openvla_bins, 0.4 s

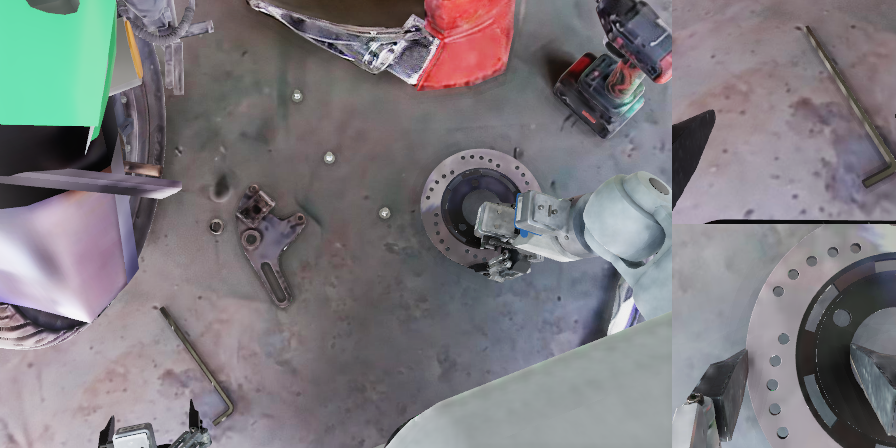R 199 32 1190, -43 13 89, 18 -96 22, 60. L -236 237 1074, -14 -51 85, 98 -20 4, 100. Camera 1201, 0 -23 -97

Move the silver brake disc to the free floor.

129 130 140 128 128 128 112 128 128 128 128 128 128 255
